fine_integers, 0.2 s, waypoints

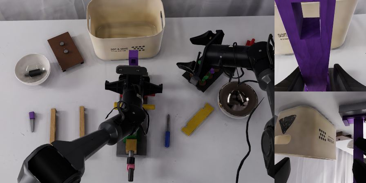R 524 -172 164, 46 69 -56, -86 50 -9, 84. L 495 -14 105, 88 -8 -48, -10 -100 -2, 37. Camera -3 -4 968, 45 -1 -89, -3 -100 0
52391,-17188,16427,-11482,18843,5034,8426,49532,-1394,10455,26652,-1408,15879,3713

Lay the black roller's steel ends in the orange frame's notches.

52501,-17450,16484,-11416,18855,4952,8470,49817,-1009,11423,26484,-1038,16128,3686
